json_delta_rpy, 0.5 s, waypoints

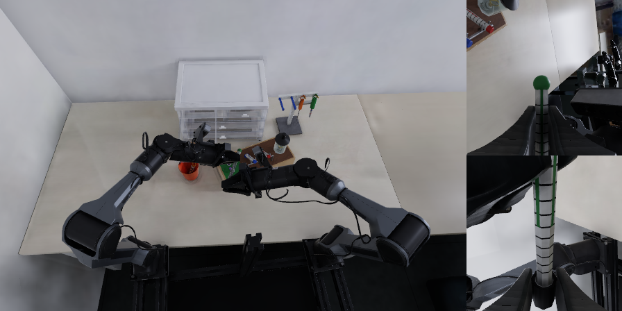R 145 24 287, 2 94 -34, -14 -34 -93, 18. L 233 0 291, 10 -87 -48, -18 -49 85, 10. Camera -159 30 990, 50 -3 -87, -5 -100 1

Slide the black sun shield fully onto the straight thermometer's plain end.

{"right": {"position": {"x": 7.1, "y": -1.8, "z": 1.1}, "rotation": {"roll": -0.2, "pitch": -1.3, "yaw": -1.5}, "grip": 0.33}, "left": {"position": {"x": -3.3, "y": -0.2, "z": -1.9}, "rotation": {"roll": 0.4, "pitch": 0.4, "yaw": -1.2}, "grip": 0.03}}
